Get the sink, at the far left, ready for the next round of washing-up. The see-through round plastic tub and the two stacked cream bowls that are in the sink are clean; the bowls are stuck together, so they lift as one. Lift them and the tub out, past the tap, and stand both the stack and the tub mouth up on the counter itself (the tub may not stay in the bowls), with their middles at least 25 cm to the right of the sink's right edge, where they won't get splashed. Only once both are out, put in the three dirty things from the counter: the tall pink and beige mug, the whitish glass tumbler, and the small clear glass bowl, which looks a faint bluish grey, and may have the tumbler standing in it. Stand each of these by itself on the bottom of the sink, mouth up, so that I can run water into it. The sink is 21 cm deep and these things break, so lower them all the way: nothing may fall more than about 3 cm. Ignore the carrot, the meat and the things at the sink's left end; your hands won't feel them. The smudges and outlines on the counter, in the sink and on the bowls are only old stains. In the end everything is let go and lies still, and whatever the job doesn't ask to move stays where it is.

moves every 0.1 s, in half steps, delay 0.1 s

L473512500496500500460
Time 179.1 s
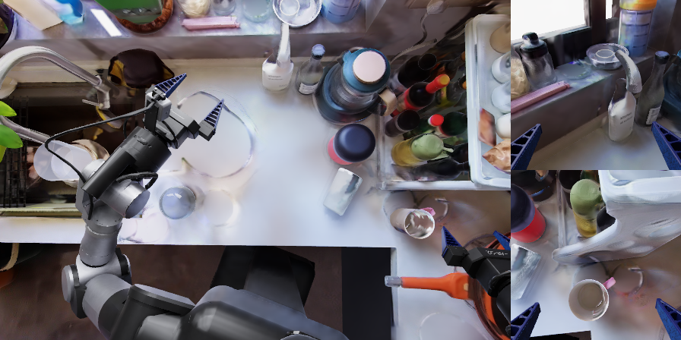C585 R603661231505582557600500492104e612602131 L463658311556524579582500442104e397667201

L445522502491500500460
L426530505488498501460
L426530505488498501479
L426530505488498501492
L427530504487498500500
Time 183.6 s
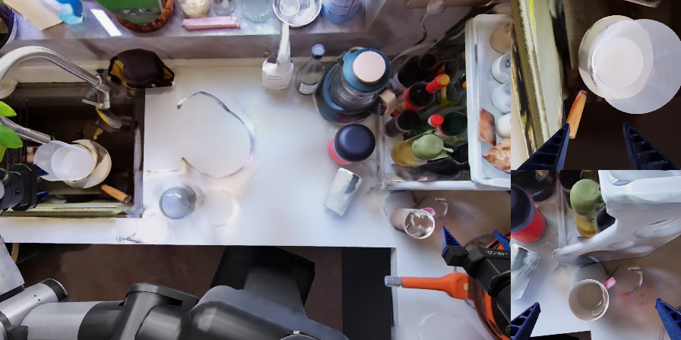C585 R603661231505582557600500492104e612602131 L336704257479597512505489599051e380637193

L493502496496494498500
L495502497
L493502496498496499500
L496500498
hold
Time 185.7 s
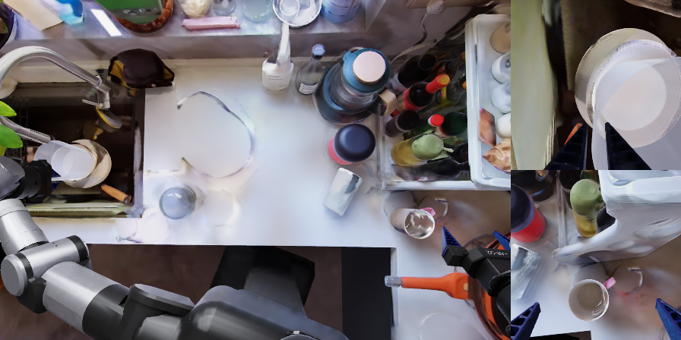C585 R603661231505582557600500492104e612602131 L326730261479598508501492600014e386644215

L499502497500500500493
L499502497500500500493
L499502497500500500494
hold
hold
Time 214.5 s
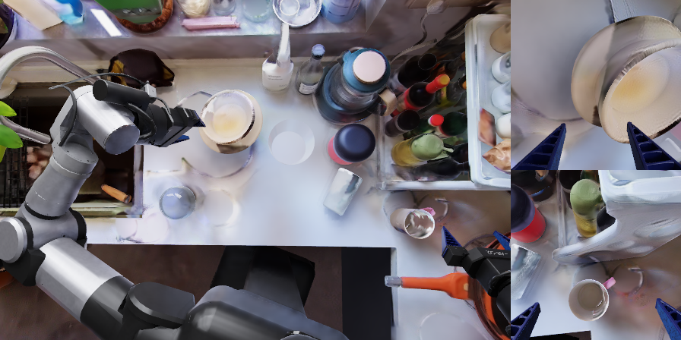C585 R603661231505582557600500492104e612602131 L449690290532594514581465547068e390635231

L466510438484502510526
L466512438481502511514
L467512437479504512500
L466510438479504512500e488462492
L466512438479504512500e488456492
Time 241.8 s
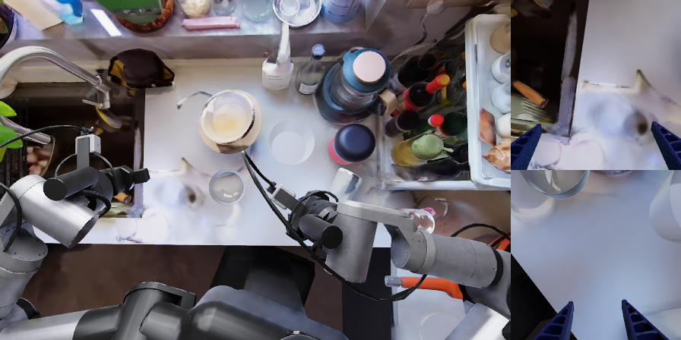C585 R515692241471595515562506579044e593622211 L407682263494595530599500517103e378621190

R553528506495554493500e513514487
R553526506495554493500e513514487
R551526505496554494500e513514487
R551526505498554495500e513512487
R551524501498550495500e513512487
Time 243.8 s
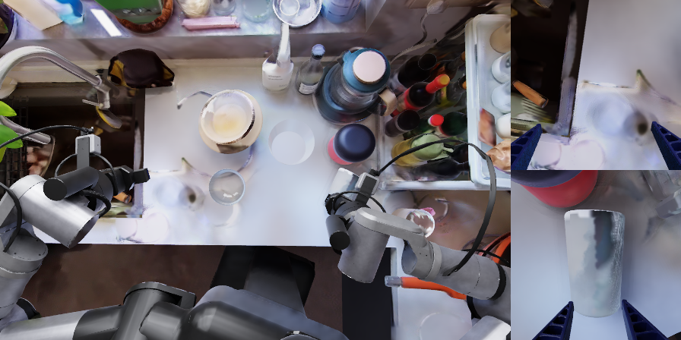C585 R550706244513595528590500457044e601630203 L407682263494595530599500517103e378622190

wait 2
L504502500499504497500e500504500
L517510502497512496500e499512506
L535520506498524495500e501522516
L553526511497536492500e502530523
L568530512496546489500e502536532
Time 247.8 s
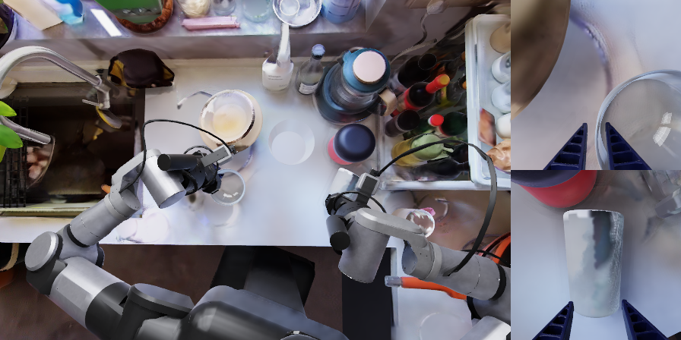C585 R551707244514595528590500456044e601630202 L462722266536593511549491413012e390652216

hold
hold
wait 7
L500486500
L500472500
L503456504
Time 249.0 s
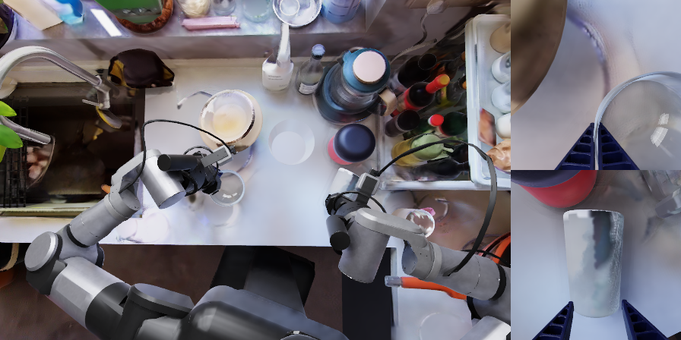C585 R551707244514595528590500456045e601630202 L462722265536593511549491413005e390652216

L502448505
L504464506
L503486508
L503496504
L503496504
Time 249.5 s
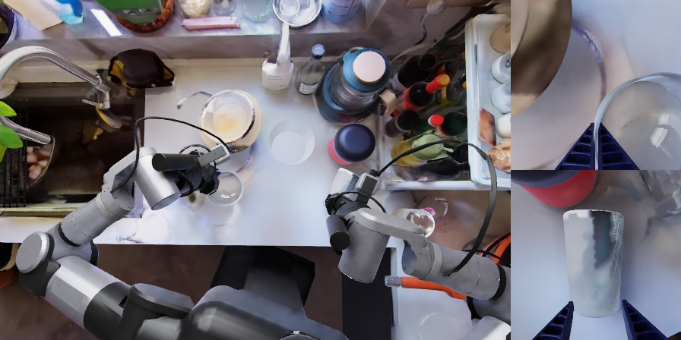C585 R551707244514595528590500456045e601630202 L462714265536593511549491413005e389649218

L503496504
L503496504
L503496504
L501498503
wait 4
L474502512
L447506521
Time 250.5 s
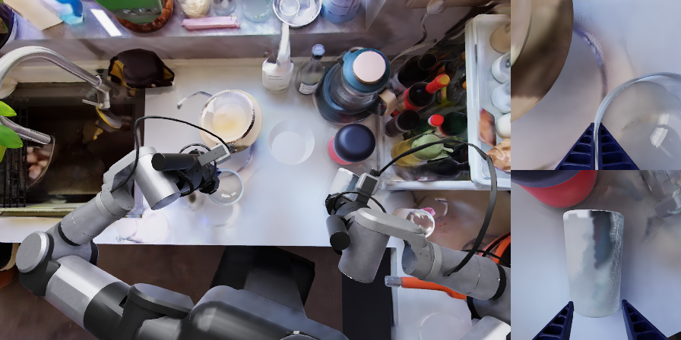C585 R551707244514595528590500456045e601630202 L462713266537592511548491413005e388648218

L430510528
L431510526499496502496
L428508522500490500496
L427508517500484500496
L426506510500478500496
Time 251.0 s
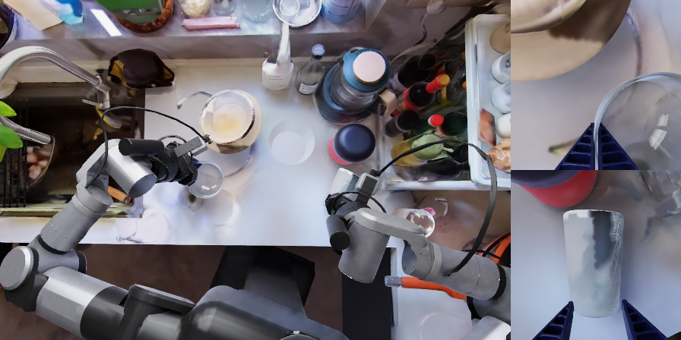C585 R551707244514595528590500456045e601630202 L446715272536592513551492414005e385644211

L428504505500474500496
L428502497500468500496
L429500494499462497496
L428500491501460498496
L428500491501460498496
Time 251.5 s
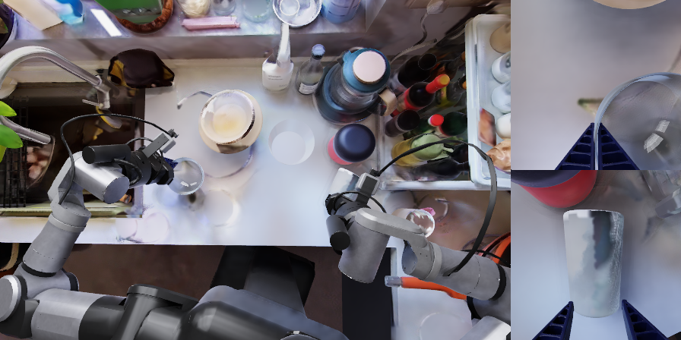C585 R551707244514595528590500456045e601630202 L427715273532592522572491432005e382643199

L429498489501462498496
L428498491501462498496
L427500490501460498496
L427500490501460498496
L427498490500462500496
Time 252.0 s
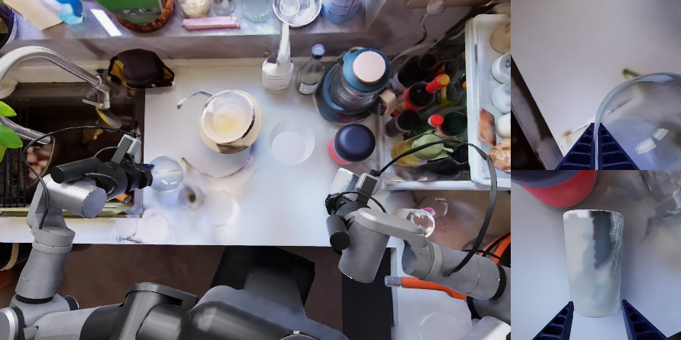C585 R551707244514595528590500456045e601630202 L410715271524591533591490461005e383643186

L427498490500462500496
L427500490501460498496
L427502490501460498496
L426504488501460498496
L427506486501460498496
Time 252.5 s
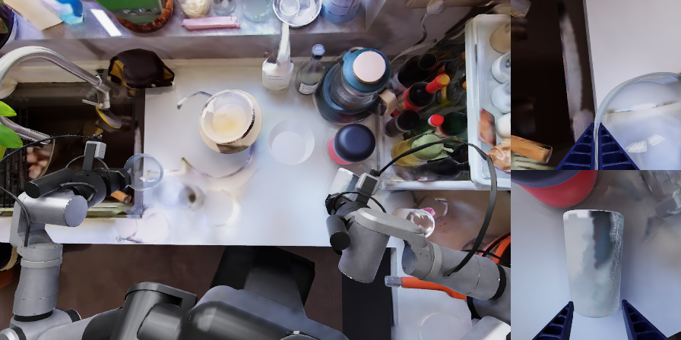C585 R551707244514595528590500456045e601630202 L391714269512591540599489494005e385644178

L426512483501460498496
L428514484501460498496
L429518480500460500496
L431520481500460500496
L436522481501460498496
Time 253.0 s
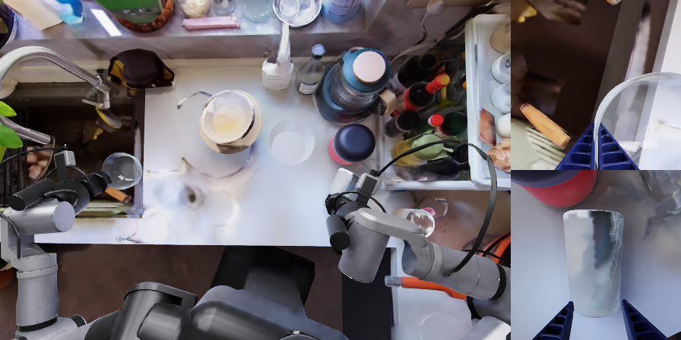C585 R551707244514595528590500456045e601630202 L375717265500590543596488526005e387646174

L436524484501462498496
L445532490501466498496
L453538496501468498496
L469548505501474498496
L479554512501480498496
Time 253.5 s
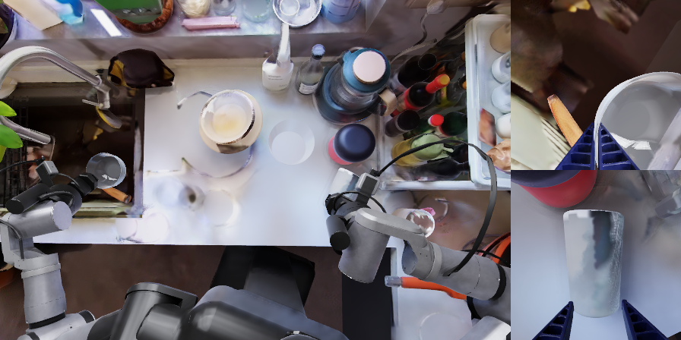C585 R551707244514595528590500456045e601630202 L359725262485590541581487558005e389651175

L490564520501484498496
L494568521501484498496
L499570524501486498496
L499570524501488498496
L501568525499488497496
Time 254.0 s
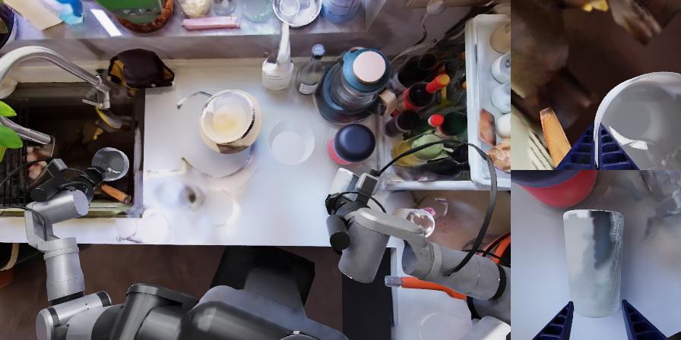C585 R551706244514595528590500456045e601630202 L355741268480590540572486568005e392660183

L500568522499486497496
L499568524501486498496
L500570522501488498496
L500568522498488499496
L500562518498490499496
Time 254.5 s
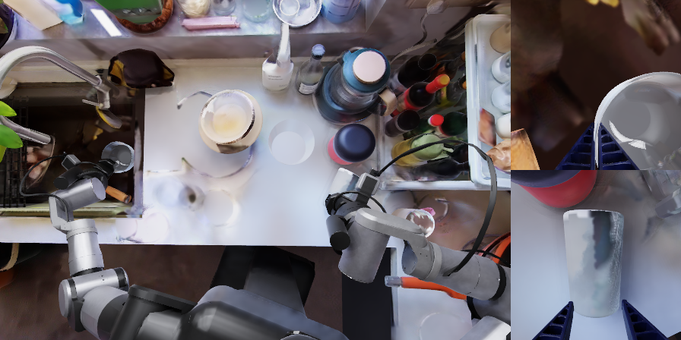C585 R551706244514595528590500456045e601630202 L354758274476590537563485576005e397667195

L503544513501494498496
L503536504
L503534504498496499496
L504532502
L504526502
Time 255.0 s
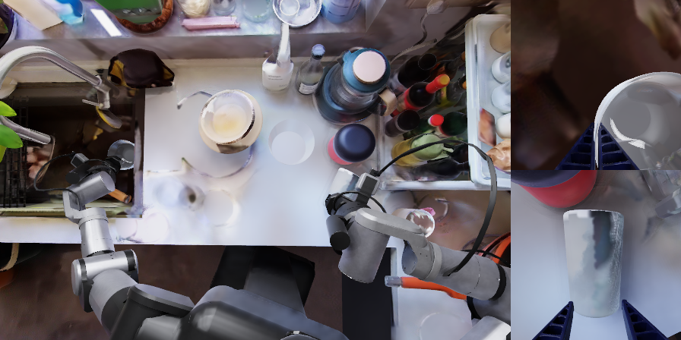C585 R551706244514595528590500456045e601630202 L354768276475590536560485579005e401670205

L502520501
L502516501
L501514503
L500514500
L501514503
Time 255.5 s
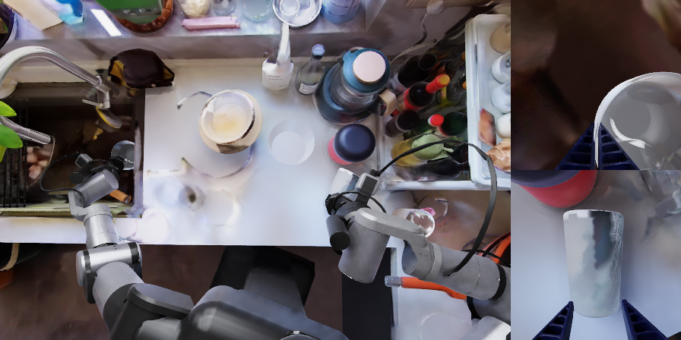C585 R551706244514595528590500456045e601630202 L354773276475590536559485579005e403671209

L500512500
L499506502
hold
hold
hold
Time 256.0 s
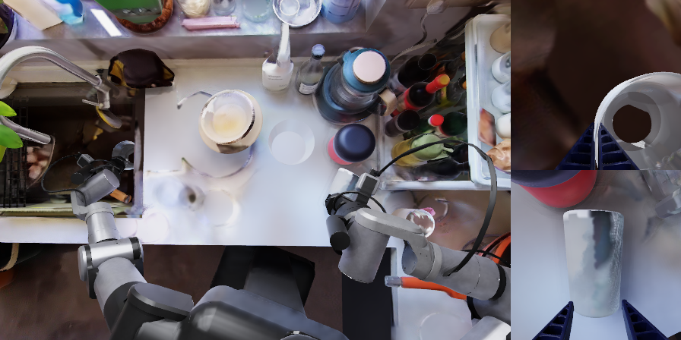C585 R551706244514595528590500456045e601630202 L354774276475590536559485579005e404671212

hold
R500512504500500500540
R499524506500498500540
R499520502498498499540
R501520503498500499526
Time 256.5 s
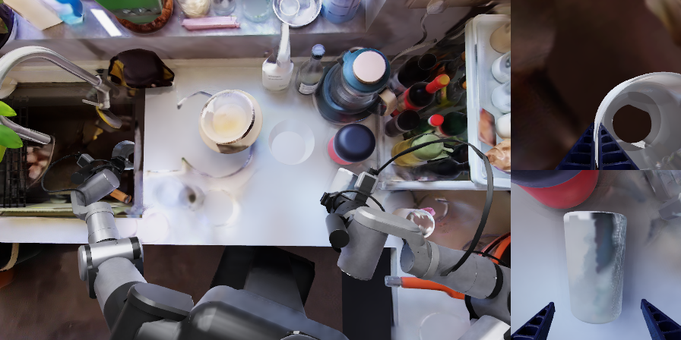C585 R551709245513595528590500457084e601631202 L354774277475590536559485579005e404671212

R501526507500500500514
R501522503
R499522502
R500526504
R501530503
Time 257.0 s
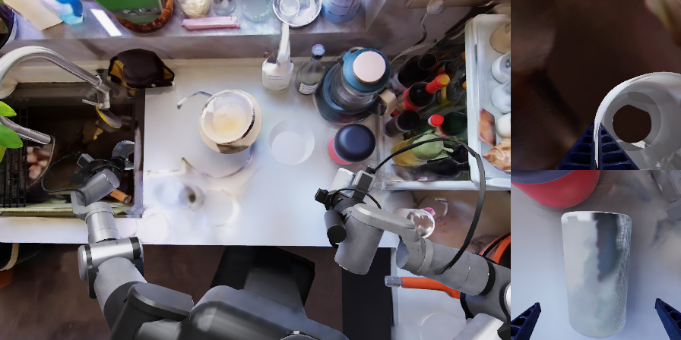C585 R551713246514595529590500457103e600634202 L354774277475590536559485579005e404671212

R501524503
R501524503
R501528503
R501532503
R503532504
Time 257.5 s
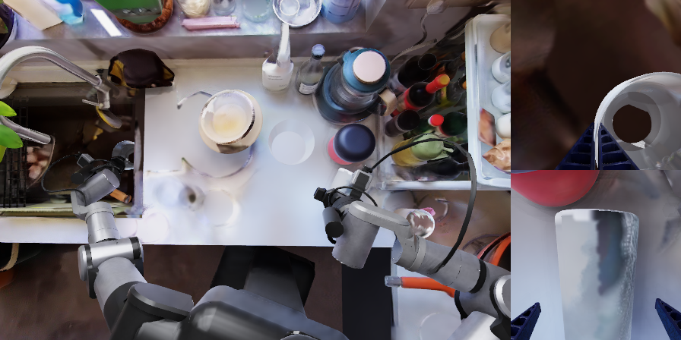C585 R551721247513595528590500457103e599637202 L354774277475590536559485579005e404671212

R504522502
R502522501
R500524504
R500518500497500501460
R500506500498500499460
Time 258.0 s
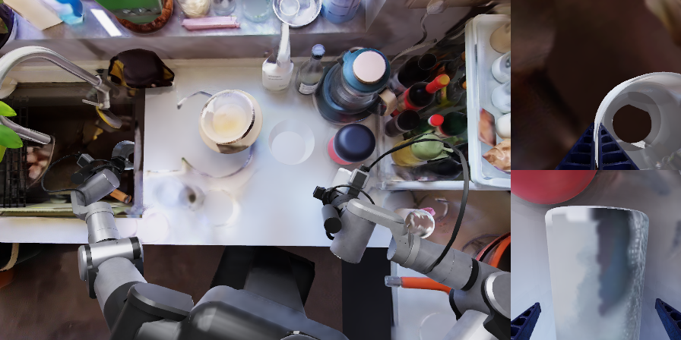C585 R551726248513595528590500457103e598640202 L354774277475590536559485579005e404671212

R500502500500500500460
R500500500500500500460
R500500500500500500460
R500500500500500500460
R500500500500500500460
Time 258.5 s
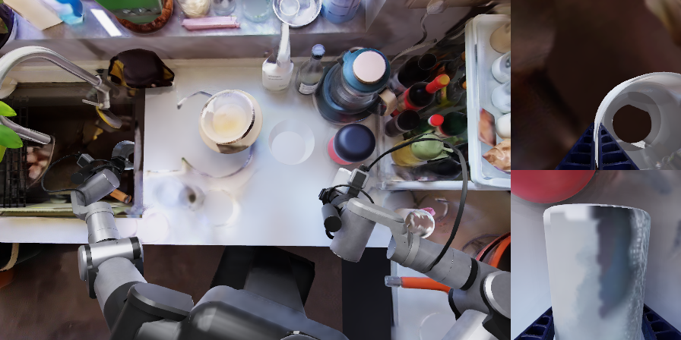C585 R552727248513595528590500457068e598641202 L354774277475590536559485579005e404671212

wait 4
R500486500
R500470500
R480438508
R462416514
R434410521
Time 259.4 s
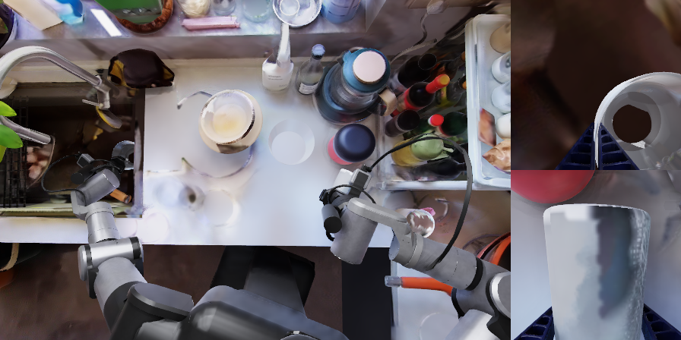C585 R550719247514596526590499456068e597637204 L354774277475590536559485579005e404671212

R420414522
R411416522
R414416524e431438557
R414418524e427426553
R416416525
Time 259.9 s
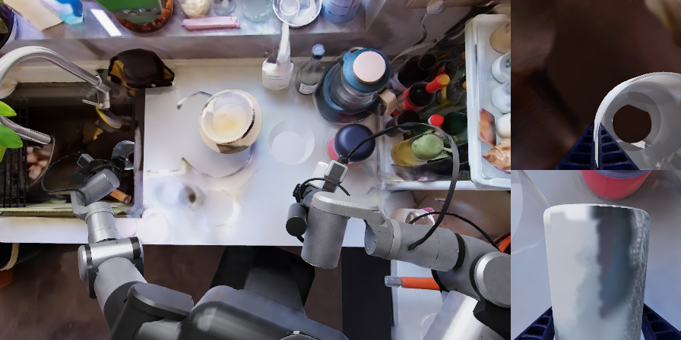C585 R529699250513596526590499457068e583627217 L354774277475590536559485579005e404671212

R435434519
R452452516
R478476509e479458507
R491488504e493466501
R504496506
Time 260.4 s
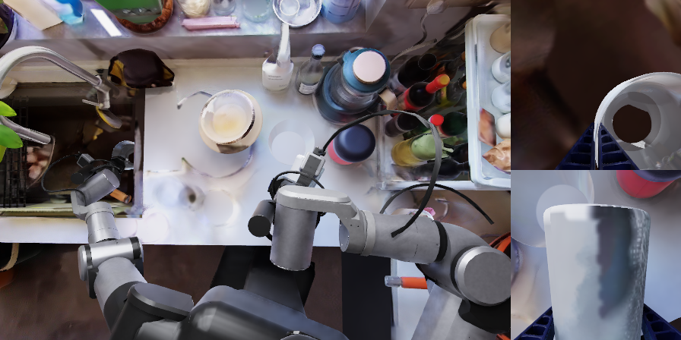C585 R516687253513595527590500457068e571616223 L354774277475590536559485579005e404671212

hold
R501498503
R499496502
R499496502
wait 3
L500500500500500500540
L500500500500500500540
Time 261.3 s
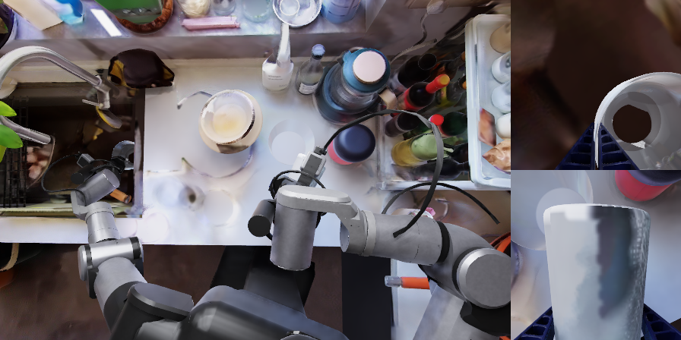C585 R517687254513595527590500457068e571615223 L354774277475590536559485579010e404671212

L500500500500500500531
L500500500500500500512
hold
hold
hold
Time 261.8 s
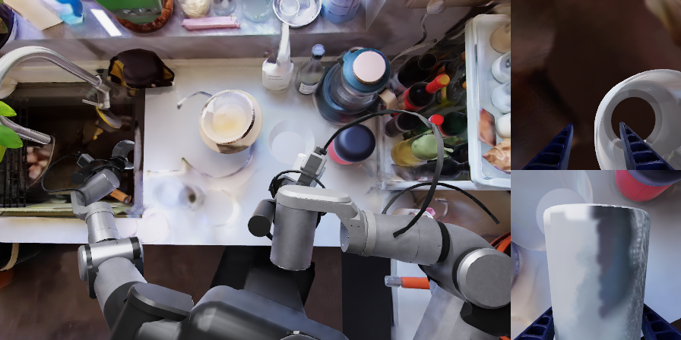C585 R517687254513595527590500457068e571615223 L354774277475590536559485579045e404670211

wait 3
L503482495
L504466491
L508448484501504498500
L513434482502506496500
L525424481507512490540
L538424483511520483540
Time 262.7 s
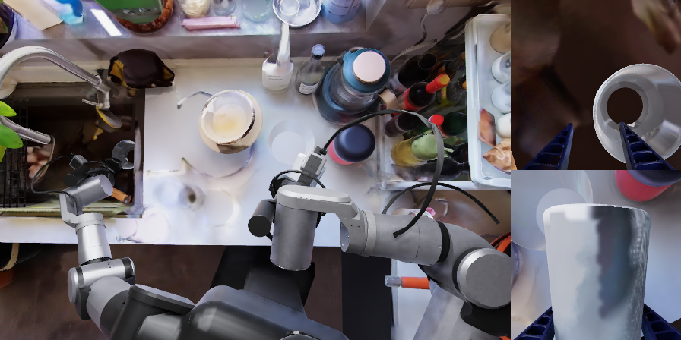C585 R517687254513595527590500457068e571615223 L357762274479590538561482577052e399669198

L540424478512524481540
L541422480512526479526
L540422482512528477514
L538422481512526477500
L540424482512526479500
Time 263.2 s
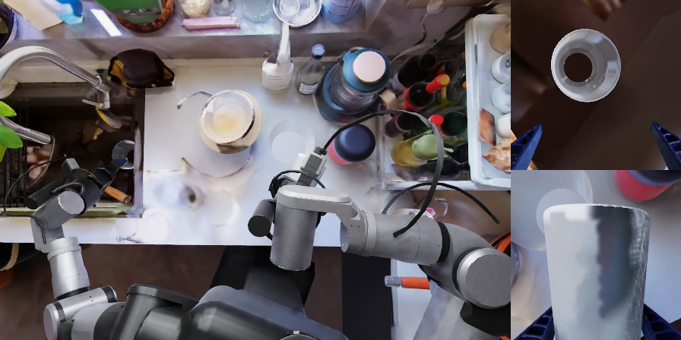C585 R517687254513595527590500457068e571615223 L369743270508587549571461558103e393661184

L541424480512526479500
L543424481512526477500
L540424482512526477500
L542426483512526477500
L546426483512526477500
